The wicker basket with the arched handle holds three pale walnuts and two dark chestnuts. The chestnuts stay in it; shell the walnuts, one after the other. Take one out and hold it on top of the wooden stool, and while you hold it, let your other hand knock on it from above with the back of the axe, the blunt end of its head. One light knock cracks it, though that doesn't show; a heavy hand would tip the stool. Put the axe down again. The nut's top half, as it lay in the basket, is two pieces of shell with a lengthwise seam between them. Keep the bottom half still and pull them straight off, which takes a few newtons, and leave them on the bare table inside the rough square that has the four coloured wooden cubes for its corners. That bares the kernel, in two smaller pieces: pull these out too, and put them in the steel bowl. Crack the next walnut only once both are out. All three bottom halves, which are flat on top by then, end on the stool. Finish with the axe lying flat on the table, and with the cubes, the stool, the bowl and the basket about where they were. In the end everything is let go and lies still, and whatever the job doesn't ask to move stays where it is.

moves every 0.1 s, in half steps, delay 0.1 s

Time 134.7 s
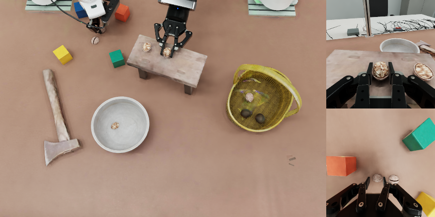C572 R428757430500600503461502408049e379593458 L498709368473529408404501529032e582599464

R531368424494494499500 L503504500
R546356398493492498500 L503504500
R558354384496492498500 L503504500
R563358374496494498500 L503504500
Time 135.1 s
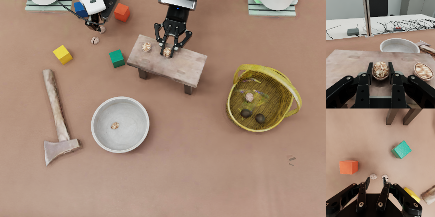C572 R432739420499600501464501407049e372589473 L498709368473529408404501529032e582599464

R566366369499494498500 L503504500
R565372365 L503504500
R564376360501494502500 L503504500
R565380357501494502500 L503504500
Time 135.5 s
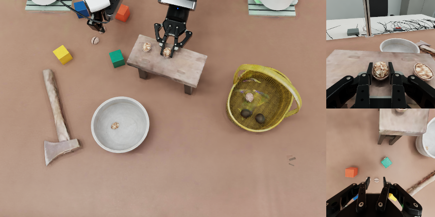C572 R442717404501600499467500406049e370589477 L498709368473529408404501529032e582599464

R569388354503492503500 L503504500
R584408360503494503500 L503504500
R601428364503494503500 L503504500
R629458380504496505500 L503504500
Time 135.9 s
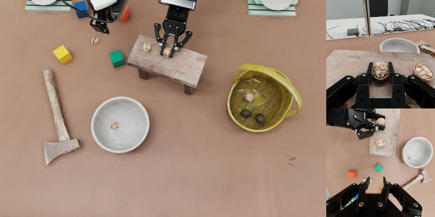C572 R451697388502600499470499404049e372590470 L498709368473529408404501529032e582599464

R652482392 L503504500
R676502406504504505500 L503504500
R694516415503506503500 L503504500
R681528425501508504500 L503504500
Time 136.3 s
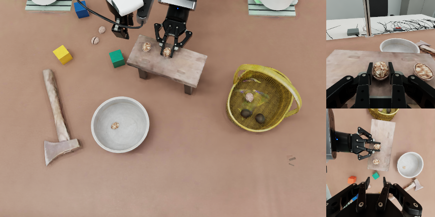C572 R471688377502600500474500403049e380594454 L498709368473529408404501529032e582599464

R664534429501508504500 L503504500
R624546443499508506500 L503504500
R590554453498508507500 L503504500
R553562464497510505500 L503504500
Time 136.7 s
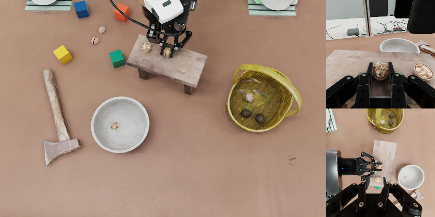C572 R494689374503600502475503403049e392605439 L498709368473529408404501529032e582599464

R528562475495510507500 L503504500
R512554477495510507500 L503504500
R507546477492508506500 L503504500
R504540473491508505500 L503504500
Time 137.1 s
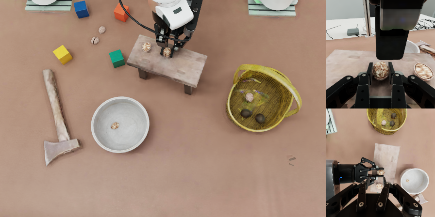C572 R498694374502600504475505403049e397609435 L498709368473529408404501529032e582599464

R504538471491508505500 L503504500
R504538471491508505500 L503504500
R503538469491508505500 L503504500
R503538469491508505500 L503504500
R503538469491508505500 L503504500
R505534475493506503500 L503504500
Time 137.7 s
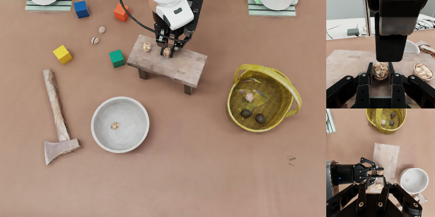C572 R498695373501600503474503404049e397609435 L498709368473529408404501529032e582599464

R506526482496504501500 L503504500
R507512489 L503504500
R503498495 L503504500
R502490496 L503504500
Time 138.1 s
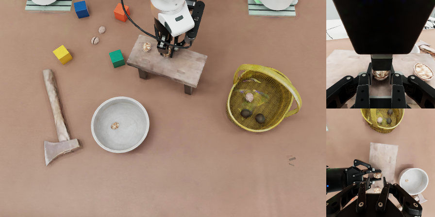C572 R499700371500600500471500404049e399611434 L498709368473529408404501529032e582599464

R500488497 L503504500
R498492501 L503504500
R495496504 L503504500
R494500505 L503504500
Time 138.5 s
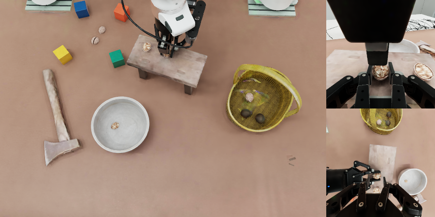C572 R500699370501600500471500404049e399611434 L498709368473529408404501529032e582599464

R494500505 L503504500
R494500505 L503504500
R494500505 L503504500
R494500505 L503504500
R495500504 L503504500
R497500503 L503504500
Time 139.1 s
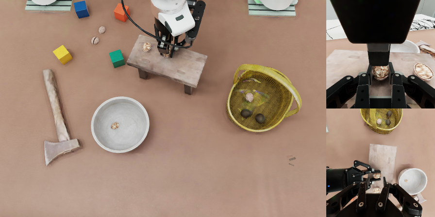C572 R499699370501600500471500404049e399611434 L498709368473529408404501529032e582599464

L503504500
L503504500
L503504500
L503504500
R500502503 L503504500
R500506503 L503504500
R500516503 L503504500
R500524503 L503504500
R498532501 L503504500
R502534499 L503504500
R505534496 L503504500
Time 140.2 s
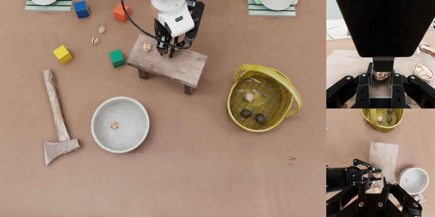C572 R498701372499600501472501404049e399611434 L498709368473529408404501529032e582599464

R508534491 L503504500
R510532490 L503504500
R508532488 L503504500
R508532491 L503504500
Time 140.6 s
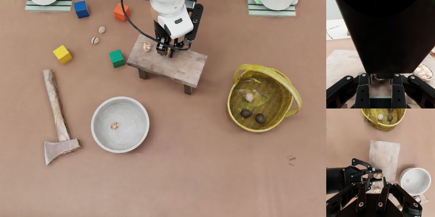C572 R498703372499600501472501404049e399611434 L498709368473529408404501529032e582599464

R508532491 L503504500
R507528492 L503504500
R505522491 L503504500
R505518491 L503504500
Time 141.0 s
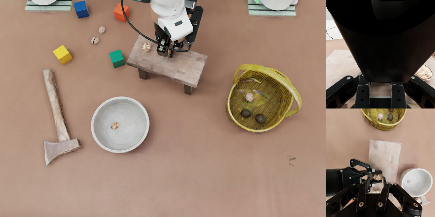C572 R498706372499600501472501404049e399612433 L498709368473529408404501529032e582599464

R507514489 L504504499
R505514491 L504504499
R505512491 L504504499
R507510492 L504504499
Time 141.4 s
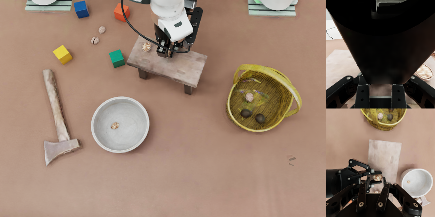C572 R498707372500600501472501404049e399612433 L498709368473529408404501529032e582599464

R506504495 L503504500
R503500497 L503504500
R503496500 L504504499
R502496499 L504504499
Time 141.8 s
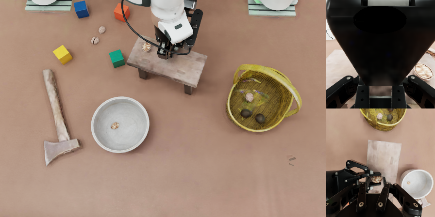C572 R499708371500600500472500404049e400613433 L498709368473529408404501529032e582599464

R502496499 L504504499
R502496499 L503504500
R502496499 L504504499
R500496500 L504504499
R500496500 L503504500
R501496502 L503504500
R500496500 L504504499
L504504499
L503504500
L504504499
R500500503501500502460 L504504499
R500500503501500502460 L504504499
R500500503501500502460 L504504499
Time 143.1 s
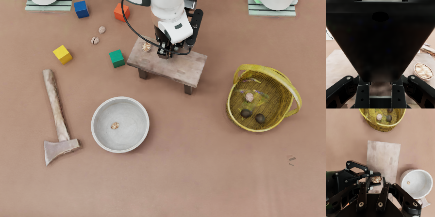C572 R499708371501600500471500404037e400613433 L498709368473529408404501529032e582599464

R498500501501500502471 L504504499
R498500501501500502474 L503504500
R498500501501500502474 L503504500
R498500501501500502474 L504504499
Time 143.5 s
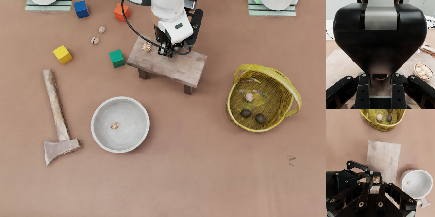C572 R499708371501600500471500404026e400613433 L498709368473529408404501529032e582599464

L503504500
L504504499
L504504499
L504504499
L504504499
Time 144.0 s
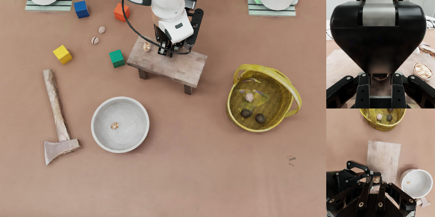C572 R499707371500600500471500404026e400613433 L498709368472529408404501529032e582599464

L504504499
L504504499
L504504499
L504504499
L504504499
L504504499
L504504499
R500498500 L504504499
R500496500 L504504499
R500486500 L504504499
R500478500 L504504499
R496460501 L504504499
R493446501 L506504498
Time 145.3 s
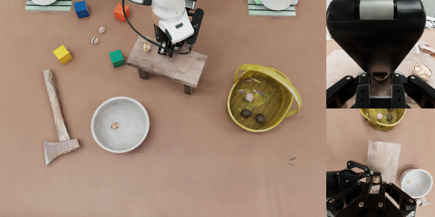C572 R499707371499600501471500404026e400613433 L498709368472529408404501529032e582599464

R485436504 L506504498
R480434511 L506504498
R479444515 L506504498
R477456516 L506504498
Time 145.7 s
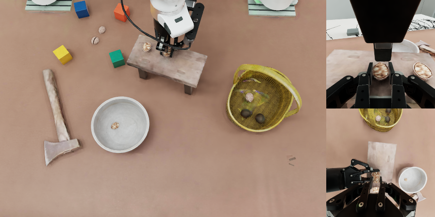C572 R497699370498600499471499404026e399611434 L498709368472529408404501529032e582599464

R481474515 L506504498
R485490517503498495490 L506504498
R488498517503498495490 L506504498
R491502518503498495490 L506504498
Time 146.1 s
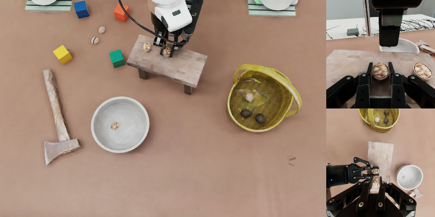C572 R496694370498600498470498405026e398609436 L498709368472529408404501529032e582599464

R491500518503498495490 L506504498
R493498516503498495490 L506504498
R493498513503496495490 L506504498
R495502509 L506504498
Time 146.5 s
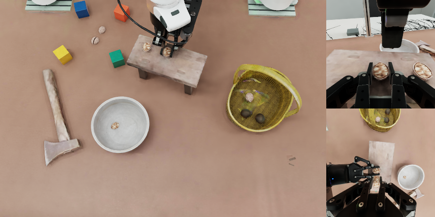C572 R495694371499600500470499405026e397609436 L498709368472529408404501529032e582599464

R498506507 L506504498
R500508503 L506504498
R503506503 L506504498
R504504499 L506504498
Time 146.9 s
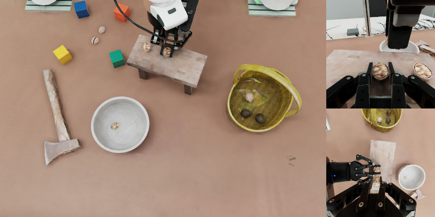C572 R494694372500600500471500404026e395607437 L498709368472529408404501529032e582599464

R503500497 L506504498
R505498496 L506504498
R503498497 L506504498
R505498496 L506504498
R505498496 L506504498
R505498496 L506504498
R503498497 L506504498
R503498497 L506504498
R503500497 L506504498
L506504498
L506504498
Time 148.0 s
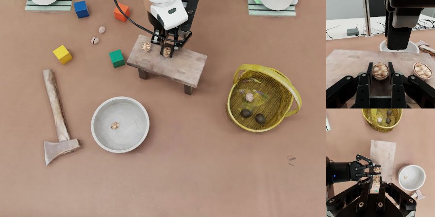C572 R494694372500600500472500404026e395607437 L498709368472529408404501529032e582599464

L506504498
L506504498
L503498500
L501490502
L501490502
L501490502
L500490500500500500523
L500490497500500500523
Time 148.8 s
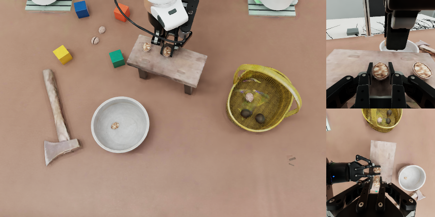C572 R495695372500600500471501404026e395607437 L498709368472529409404500529032e582599464

L500490497499500498523
L499490496497500500515
L498490494
L497488493
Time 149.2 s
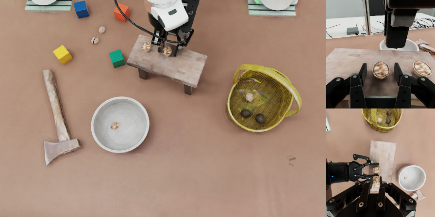C572 R495695372501600500471501404026e395607437 L498709369472530409404500529055e583599463

L497488493
L497490493
L497490493
L496492495
L496496498
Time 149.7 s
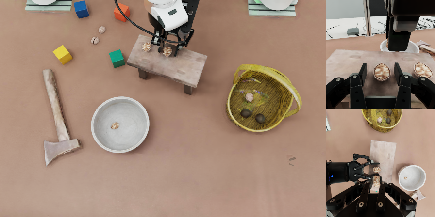C572 R495695372500600501471501404026e395607437 L498708368472530409404500529055e583599463

L494498499
L496502501
L499508498
L501498507
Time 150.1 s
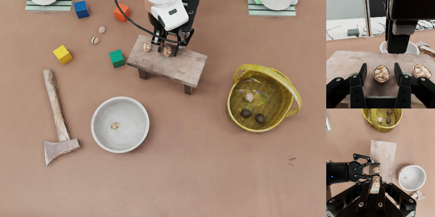C572 R495695372500600501472501404026e396607437 L498708368472529408404500529055e583598463

L503490513
L508478532
L516468551
L541460567507498497500
L565456576512496493500
